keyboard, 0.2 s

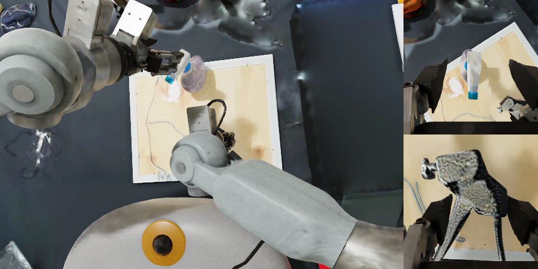R -97 775 53, -2 98 20, 99 -1 12, 53. L -165 534 215, 24 88 41, 87 0 -50, 65. Camera 848, -18 98 8, 98 18 0

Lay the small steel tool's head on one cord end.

R> a45 w1 x41 L> d4 w5 e1
